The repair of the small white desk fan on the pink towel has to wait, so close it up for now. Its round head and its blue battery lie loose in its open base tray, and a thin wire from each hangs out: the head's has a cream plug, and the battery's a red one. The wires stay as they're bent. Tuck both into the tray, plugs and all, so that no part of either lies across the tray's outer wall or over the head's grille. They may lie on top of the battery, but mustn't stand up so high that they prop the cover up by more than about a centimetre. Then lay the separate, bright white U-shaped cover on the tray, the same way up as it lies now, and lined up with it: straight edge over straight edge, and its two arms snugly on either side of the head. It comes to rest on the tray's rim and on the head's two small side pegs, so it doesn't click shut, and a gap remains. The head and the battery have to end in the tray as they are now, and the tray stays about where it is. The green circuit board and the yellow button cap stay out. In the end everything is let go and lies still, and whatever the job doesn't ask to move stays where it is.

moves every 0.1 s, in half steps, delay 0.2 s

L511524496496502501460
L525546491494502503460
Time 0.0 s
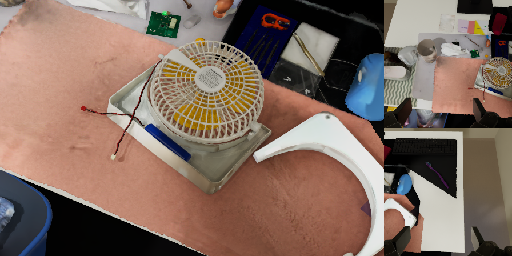C558 R617586303518588544593499463088e546539169 L443586366516589544595499468088e411538219

L548590483489504504460
L571624478485506507460
L589648475481506508473
L597658476479506506479
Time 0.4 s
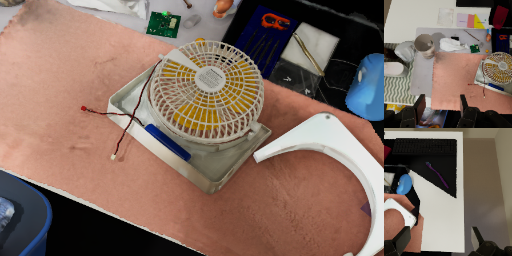C558 R617586303518588544593499463088e546539169 L445594364514591540594500466050e411537220

L597660476479506506494
L595658476479506506500
L595658476479506506500
L595658474477506506500
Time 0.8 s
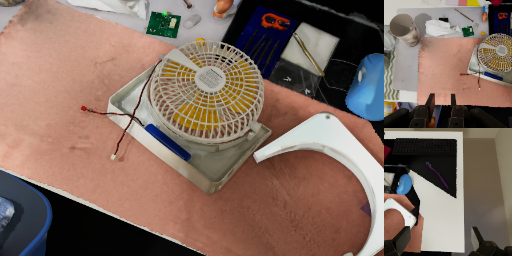C558 R617586303518588544593499463088e546539169 L457616360511594531593501462026e411529229

L597660474477506506500
L597662474475506509500
L597666474475504509500
L601666475475504507500
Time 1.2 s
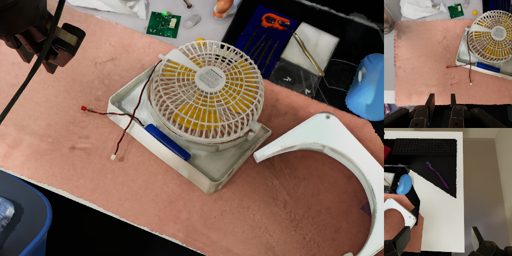C558 R617586303518588544593499463088e546539169 L468639355508597521591502458026e418517249

L590640483476504504500
L579616487480502504500
L556574495486500503500
L537536503
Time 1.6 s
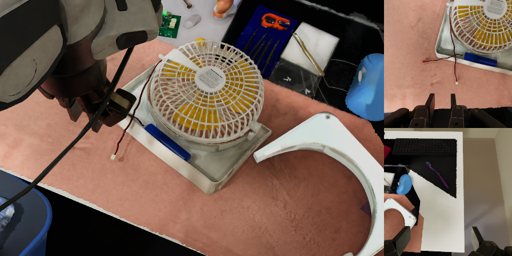C558 R617586303518588544593499463088e546539169 L480663350504600509589501455026e433511278

L522510508
L512496510
L507492507
L505492503
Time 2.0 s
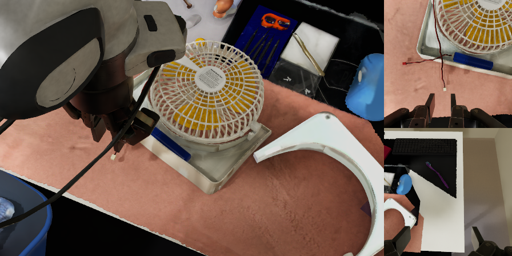C558 R617586303518588544593499463088e546539169 L484668350503600504589499455026e439512290

L505494503
L502494502
L500494502
L498496502
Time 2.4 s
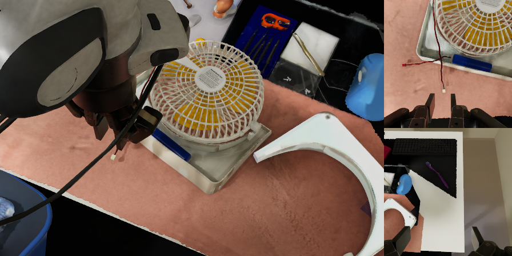C558 R617586303518588544593499463088e546539169 L485668350503600505589500455026e439512290

L496496503
L496496501
L496496501
L498496500
L498496498
hold
L497500496
L495500497
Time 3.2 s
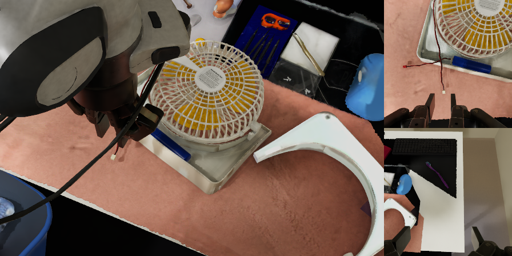C558 R617586303518588544593499463088e546539169 L485667351503600506590500456026e439512289

L495502497
L495502497
L495512495
L495524493
L494546491
L499566492500502498500
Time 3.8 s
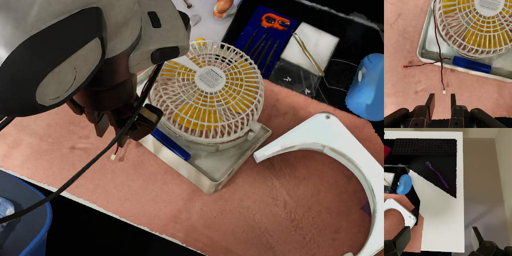C558 R617586303518588544593499463088e546539169 L484668350503600506589500455026e440512290

L502572491
L505574493
L506568497
L504560499
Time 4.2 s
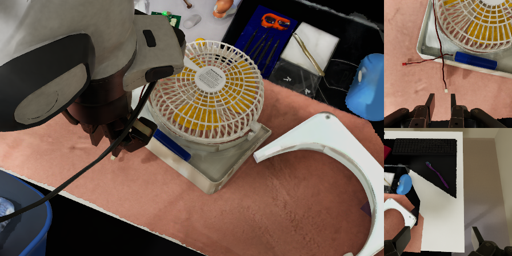C558 R617586303518588544593499463088e546539169 L483672349502600508589502454026e440513293

L509548502
L513540504
L515532505
L516526507
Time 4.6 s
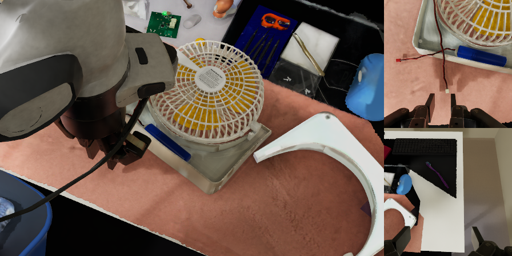C558 R617586303518588544593499463088e546539169 L481678348503600507589501454026e443515300

L516524509
L514522510
L514522510
L514522508
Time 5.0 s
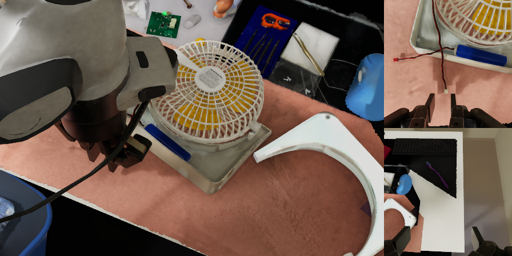C558 R617586303518588544593499463088e546539169 L482678348503600507589500454026e443516302

L511524506
L508522500
L504516497
L500508498
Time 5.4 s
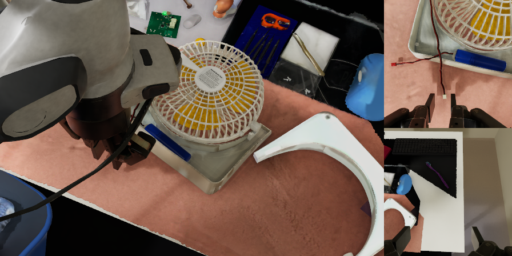C558 R617586303518588544593499463088e546539169 L483680349504600507589500454026e445516303

hold
L496494501
L496492501
L496492501
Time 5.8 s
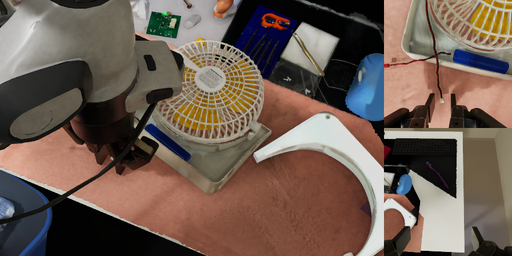C558 R617586303518588544593499463088e546539169 L484682349503600505589499454026e446518306

L496492499
L496492499
L496492499
L496492499
L496492499
L496490499
L495488497
L495490495500500502474
L495492493500500502474
L495496493498500502475
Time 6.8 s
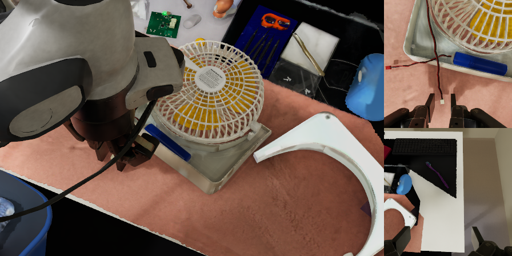C558 R617586303518588544593499463088e546539169 L484681350504600507589499454026e446517306

L495500493498500502492
L499494492494494503500
L504488491489488506500
L517478491481472508500
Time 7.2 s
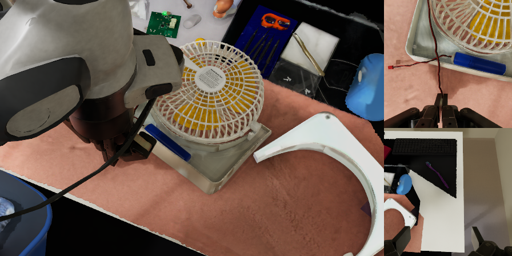C558 R617586303518588544593499463088e546539169 L484680349504600507589500454005e445517304

L531472494477462508496
L547474499474448505496
L559480499472438501496
L564490496471428499496
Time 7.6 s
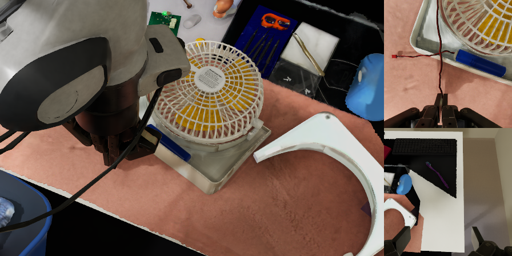C558 R617586303518588544593499463088e546539169 L485678348500600499595500469005e444516302

L568496495471424499496
L571502497471420497496
L573510496471418495496
L575516500474418493496
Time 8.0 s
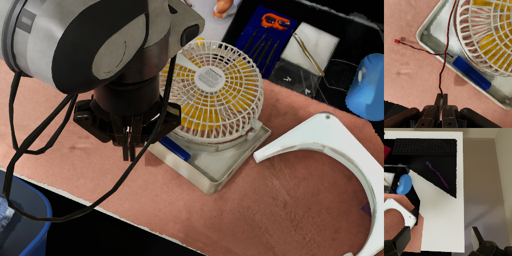C558 R617586303518588544593499463088e546539169 L492673347502599488600500509005e445516301

L574522504478418492496
L573524509480416492496
L572524515482416491496
L570526517486420490496
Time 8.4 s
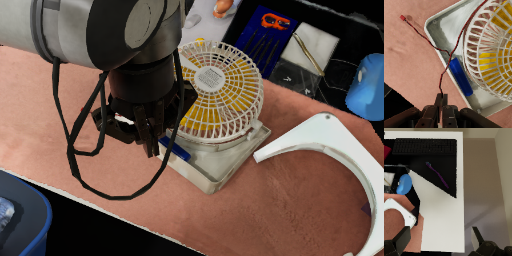C558 R617586303518588544593499463088e546539169 L499672348511598482588499548005e446516302

L567528520488424490496
L554532516491448494496
L543534510493468495496
L534532508493484495496
